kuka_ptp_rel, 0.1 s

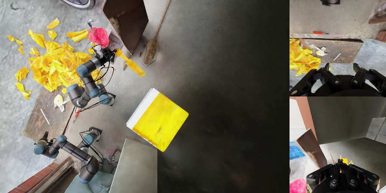R joints -43 -108 58 -100 -74 -190, -111 -677 1034, -36 -80 -47, -91 40 2, 3. L joints 72 -126 113 -103 -81 -17, 375 314 612, 46 2 -89, -2 100 1, 88. Camera -464 -387 2109, 1 -4 -100, -94 -35 0

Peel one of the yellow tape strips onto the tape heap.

R: PTP_REL {A1 3.21, A2 -0.83, A3 1.38, A4 1.22, A5 -0.08, A6 -0.61}
R: GRIP(0.0)
